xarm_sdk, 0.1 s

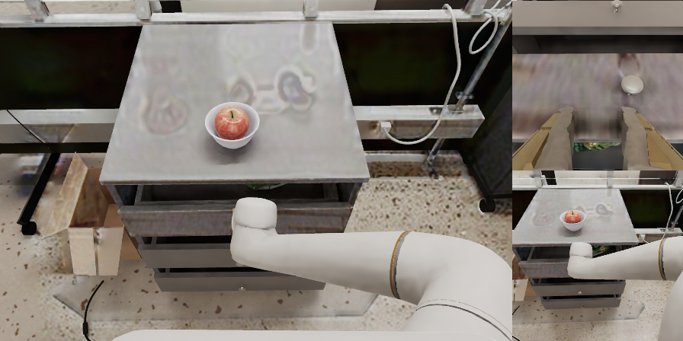R 629 45 318, 54 0 -84, -2 100 -1, 48. Camera 153 33 1149, 60 1 -80, 1 -100 0
arm.set_servo_cartesian([629.5, 44.8, 318.3, -179.5, 32.8, -178.7])
arm.set_gripper_position(244)

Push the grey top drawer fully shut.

arm.set_servo_cartesian([605.9, 43.4, 340.7, -179.5, 32.8, -178.7])
arm.set_gripper_position(455)
